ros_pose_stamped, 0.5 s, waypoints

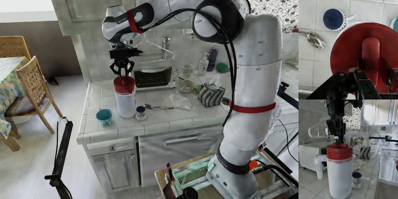R 546 316 466, -11 1 -99, 4 100 0, 22. Camera -216 437 925, 73 -26 -63, -34 -94 0
pose: {position: {x: 0.5462, y: 0.3160, z: 0.4659}, orientation: {x: -0.019, y: -0.998, z: -0.002, w: 0.055}}
gripper: {position: 0.0224}

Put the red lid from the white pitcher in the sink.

pose: {position: {x: 0.5468, y: 0.3163, z: 0.5006}, orientation: {x: -0.019, y: -0.998, z: -0.004, w: 0.053}}
gripper: {position: 0.0003}
